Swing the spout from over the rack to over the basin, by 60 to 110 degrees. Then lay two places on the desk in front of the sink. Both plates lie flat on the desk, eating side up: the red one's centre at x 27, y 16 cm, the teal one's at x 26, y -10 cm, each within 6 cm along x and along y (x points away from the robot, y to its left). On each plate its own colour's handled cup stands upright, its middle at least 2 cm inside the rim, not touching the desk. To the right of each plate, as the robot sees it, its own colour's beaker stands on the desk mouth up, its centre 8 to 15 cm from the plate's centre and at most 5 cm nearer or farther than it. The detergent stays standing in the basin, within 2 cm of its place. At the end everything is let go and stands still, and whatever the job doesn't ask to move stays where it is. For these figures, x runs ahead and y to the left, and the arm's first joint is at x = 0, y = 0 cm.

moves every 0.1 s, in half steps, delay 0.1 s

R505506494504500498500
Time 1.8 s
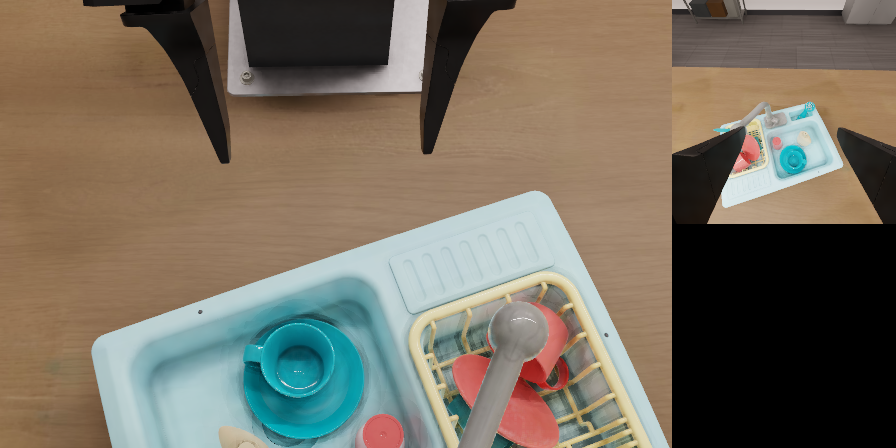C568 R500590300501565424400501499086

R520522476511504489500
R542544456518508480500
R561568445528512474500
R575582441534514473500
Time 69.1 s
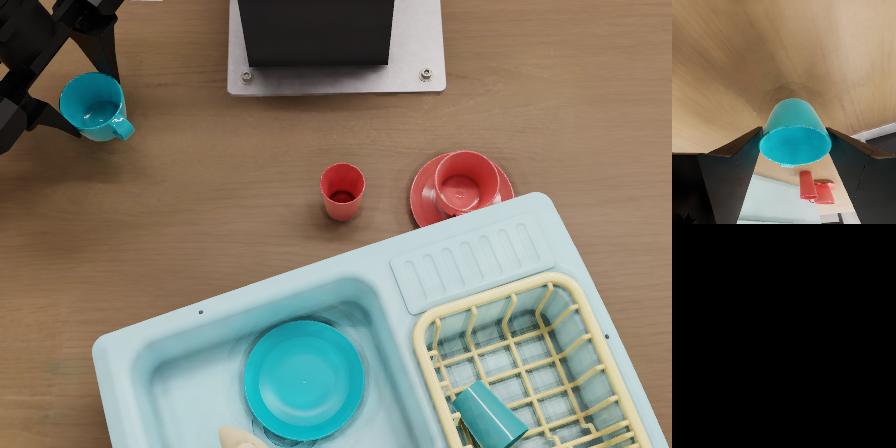C568 R447684356534592482553498585054

R506522496
R506514497
R504508498
R502506500
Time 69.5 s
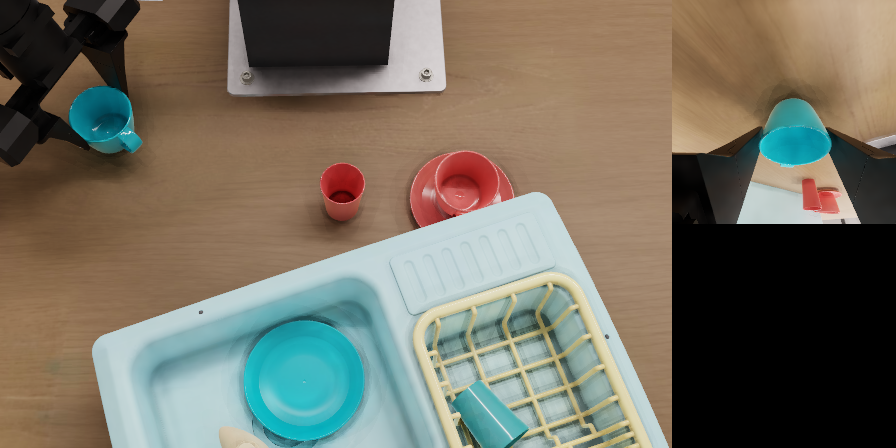C568 R448688356532593481554498584054

hold
R502500500502500498520
R500500500500500500520
R500500500500500500519
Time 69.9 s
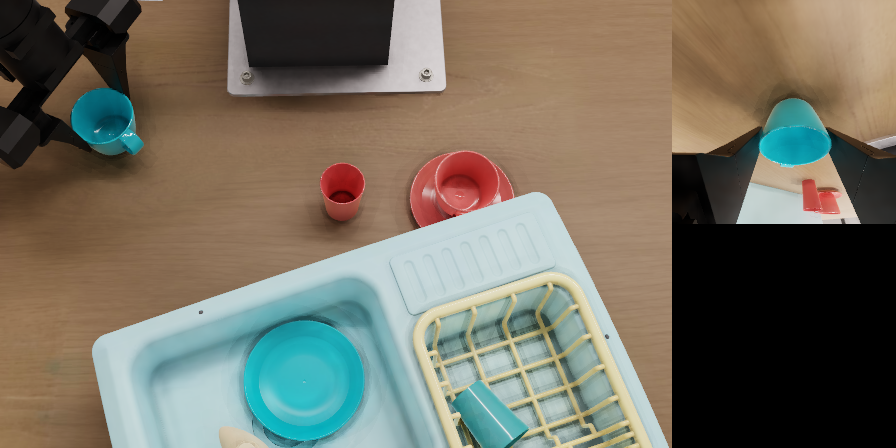C568 R448688355533593481554498584054

hold
hold
hold
R499464508502502500500
R500428518502504500500
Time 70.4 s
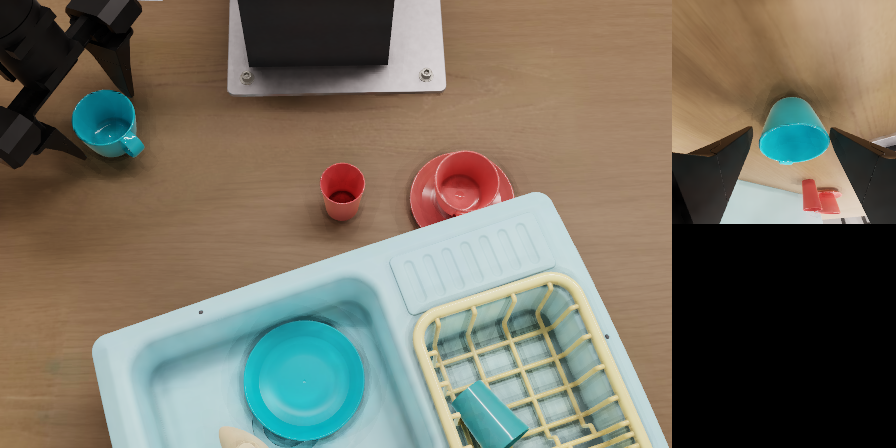C568 R448687356533593481554498584072

R511416493508518501500
R525420462512530505500
R533424445514536505500
R531426445514536505500
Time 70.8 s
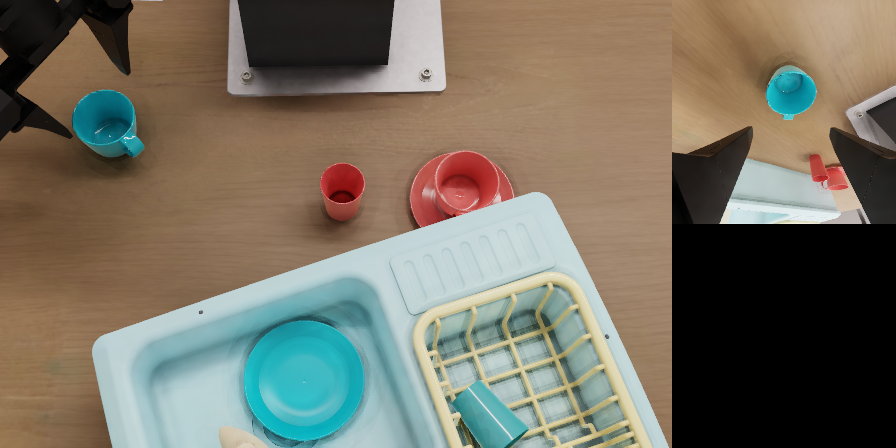C568 R450672352528594483566494575072

R531426445516536503500
R529426445516536503500
R530426447516536505500
R532424447514536505500
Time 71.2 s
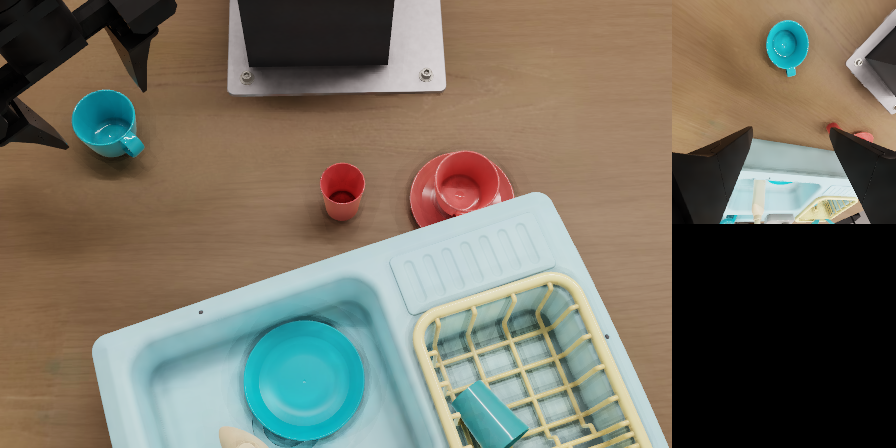C568 R456657341522597488582489556072

R531424445514536505460
R531424445514536503460
R531424445516536505471
R530426447516536505492
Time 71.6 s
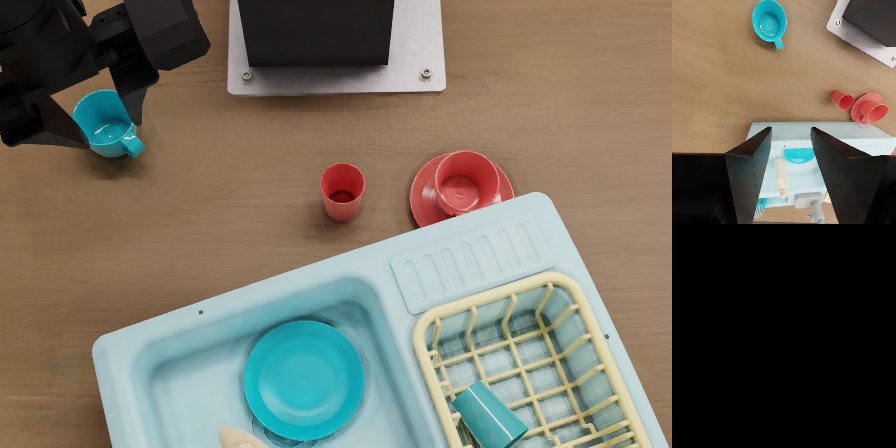C568 R462641329516599494594487533028

R518456470510522503508
R505486492504508500500
hold
hold
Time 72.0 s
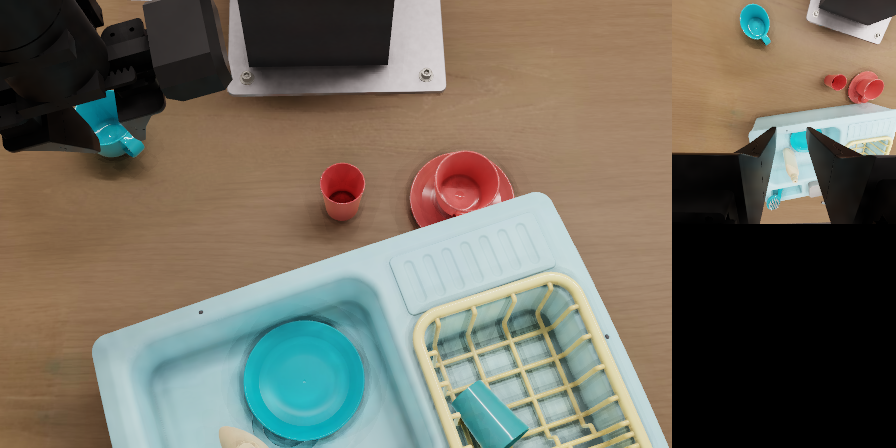C568 R465634324514599499597487519028

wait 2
R501510490
R505536459500504500500
R517570422500508502500
R533600395500510502500
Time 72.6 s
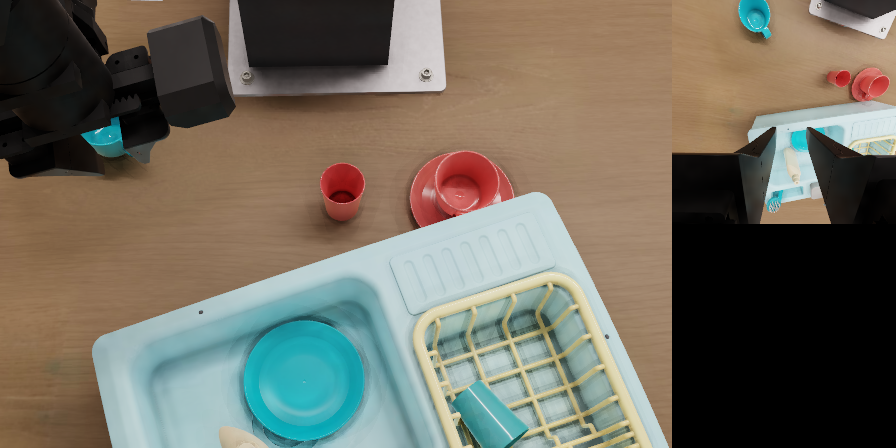C568 R466639319514599499597487519028

R549620387500512500500
R563630394500512500500
R569626410500512500500
R563604434500510500500
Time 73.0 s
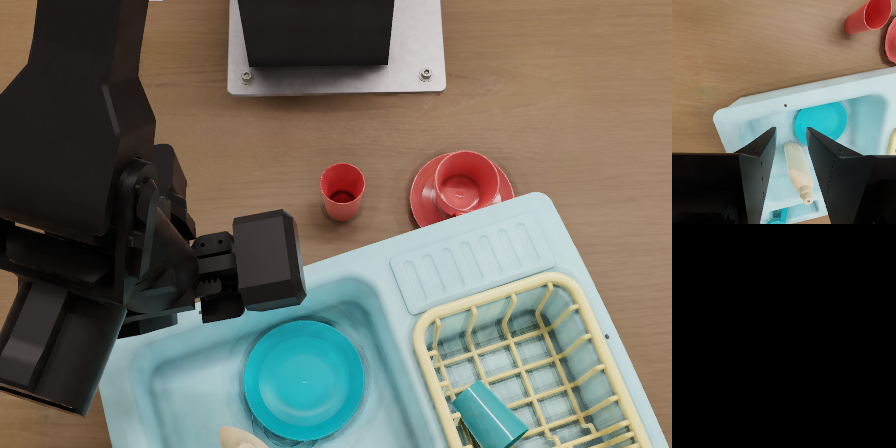C568 R477663298512599498599488511028

R541566462500506500500
R517528487
R502506498
hold
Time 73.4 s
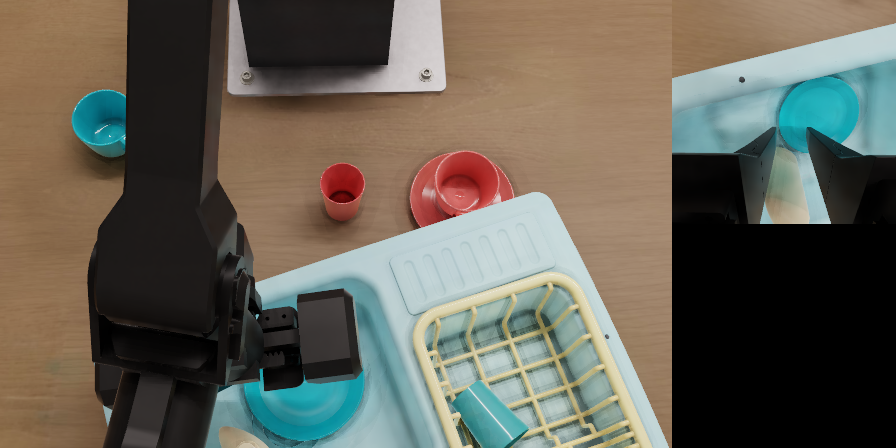C568 R484675292512599498599488507028

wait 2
R500508500
R500514498
R500516498
R500514498498500500500
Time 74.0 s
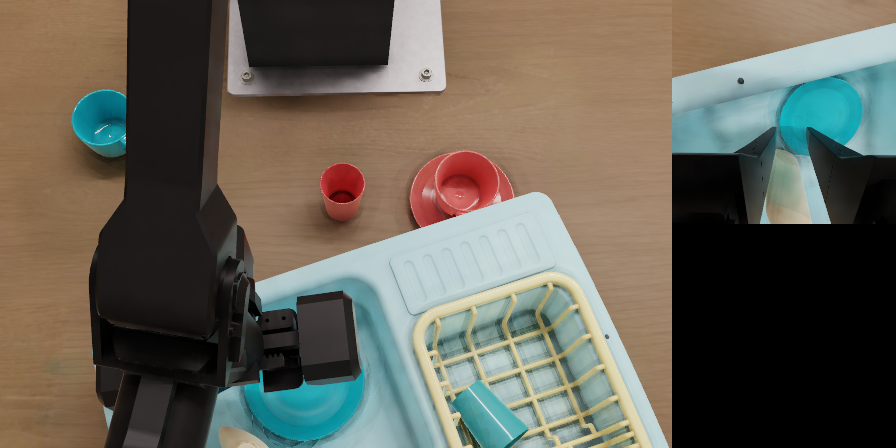C568 R484677292512599498599488507028

R500514500
R500512500
R500510500
R500510498
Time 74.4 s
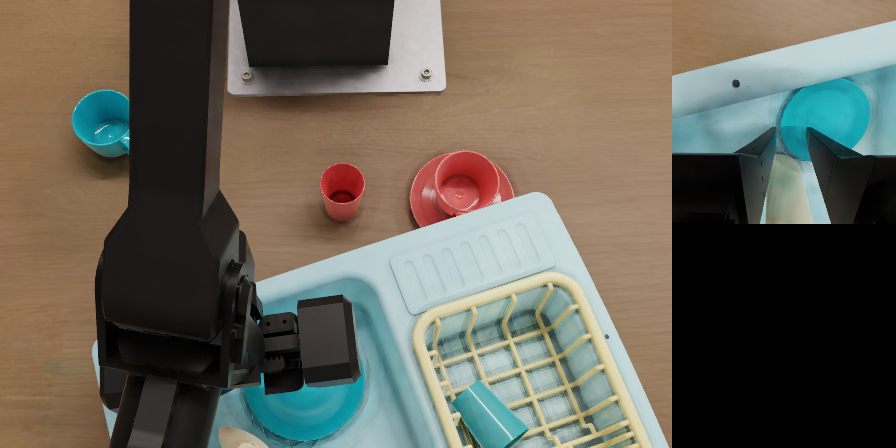C568 R484679292512599497599488507028

R500510500500498500500
R500510500
R500508500
R500510500498500500500
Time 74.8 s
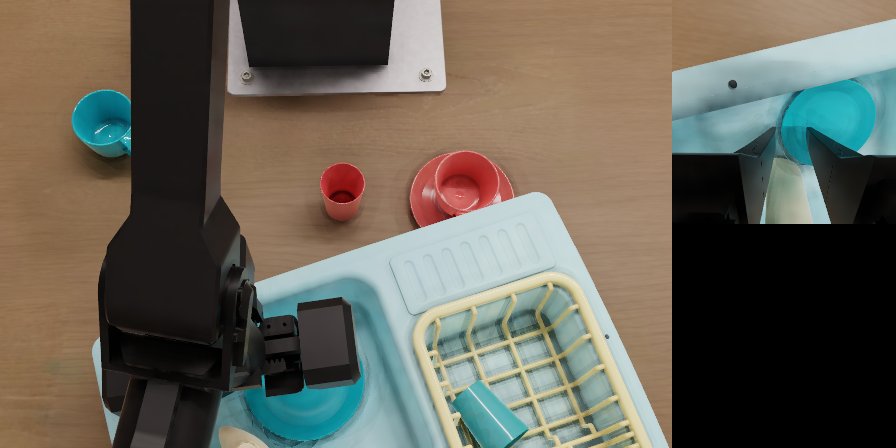C568 R484681292512599497599488508028

R500510500
R498510498
R498510500
R500510498
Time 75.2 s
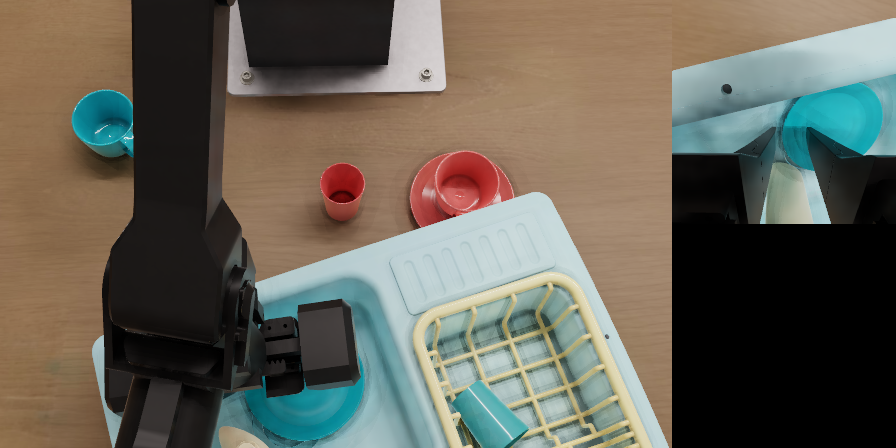C568 R484683292512599496599488508028

R500506500
hold
hold
hold
